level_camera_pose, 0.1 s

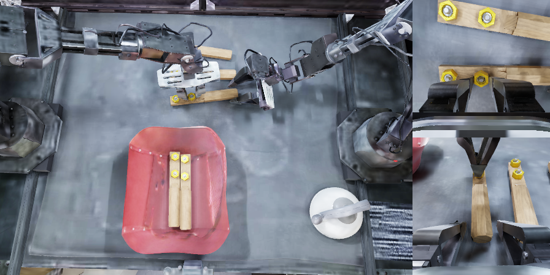R 76 809 389, -85 53 -8, -9 1 100, 40. L -38 793 373, 1 100 2, 99 -1 16, 18. Camera 831, 0 95 30, 100 0 0
R519702347415553492491501600040 L491698343501600502599499516018

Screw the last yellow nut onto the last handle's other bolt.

R519702347415553491491501600039 L489700343501600502594499465000
